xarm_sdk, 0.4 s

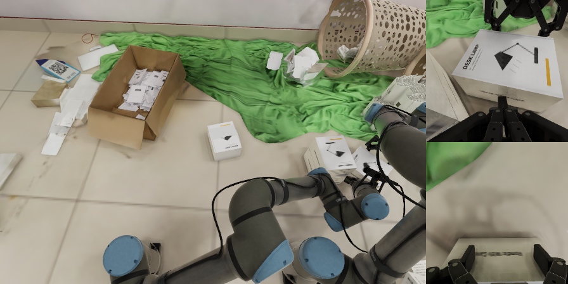R 424 -700 45, -15 15 -98, -71 -70 0, 88. L 320 -589 52, 61 -36 -71, -51 -86 0, 0. Camera -105 25 1048, 53 1 -85, 1 -100 0
right.set_servo_cartesian([423.9, -700.3, 44.5, 179.9, 12.4, -45.6])
right.set_gripper_position(850)
left.set_servo_cartesian([320.3, -589.3, 51.9, -179.9, -45.0, -31.1])
left.set_gripper_position(5)

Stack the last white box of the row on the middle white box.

right.set_servo_cartesian([423.8, -697.9, 46.2, 180.0, 12.3, -45.5])
right.set_gripper_position(846)
left.set_servo_cartesian([323.3, -592.7, 51.7, -179.7, -45.0, -31.2])
left.set_gripper_position(1)
